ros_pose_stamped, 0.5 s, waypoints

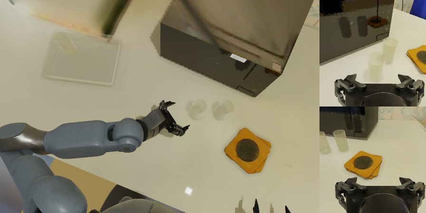R 290 -339 147, 77 21 -61, 25 -97 -1, 103. L 437 81 151, 64 -38 -67, -51 -86 0, 103. Camera 171 44 1119, 25 13 -96, 46 -89 0
right_pose: {position: {x: 0.2900, y: -0.3387, z: 0.1468}, orientation: {x: -0.889, y: -0.112, z: -0.439, w: 0.060}}
right_gripper: {position: 0.1032}
left_pose: {position: {x: 0.4365, y: 0.0810, z: 0.1512}, orientation: {x: 0.880, y: -0.241, z: 0.394, w: 0.106}}
left_gripper: {position: 0.1026}

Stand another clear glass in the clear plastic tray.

left_pose: {position: {x: 0.5103, y: 0.0378, z: 0.0871}, orientation: {x: 0.881, y: -0.244, z: 0.392, w: 0.105}}
left_gripper: {position: 0.0973}
